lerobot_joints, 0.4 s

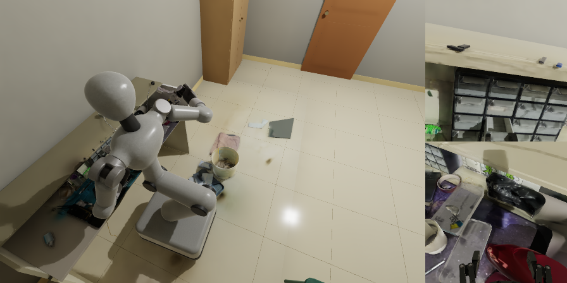R joints -55 43 60 -90 33 8 68, 257 -537 159, 71 38 -59, 48 -88 1, 69. L joints -21 12 79 -83 -39 -20 61, 431 -45 67, 97 -13 -19, -9 -98 20, 31. Camera -610 515 1236, 24 -61 -75, -93 -36 0
{"right_j1.pos": -55.2, "right_j2.pos": 42.7, "right_j3.pos": 59.8, "right_j4.pos": -90.2, "right_j5.pos": 32.6, "right_j6.pos": 8.1, "right_j7.pos": 67.6, "right_grip.pos": 100, "left_j1.pos": -20.8, "left_j2.pos": 11.9, "left_j3.pos": 79.2, "left_j4.pos": -82.9, "left_j5.pos": -38.5, "left_j6.pos": -19.8, "left_j7.pos": 61.5, "left_grip.pos": 44}

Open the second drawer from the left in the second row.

{"right_j1.pos": -55.2, "right_j2.pos": 42.7, "right_j3.pos": 59.8, "right_j4.pos": -90.2, "right_j5.pos": 32.6, "right_j6.pos": 8.1, "right_j7.pos": 67.6, "right_grip.pos": 100, "left_j1.pos": -17.4, "left_j2.pos": 12.2, "left_j3.pos": 77.5, "left_j4.pos": -84.6, "left_j5.pos": -35.2, "left_j6.pos": -18.9, "left_j7.pos": 61.2, "left_grip.pos": 32}
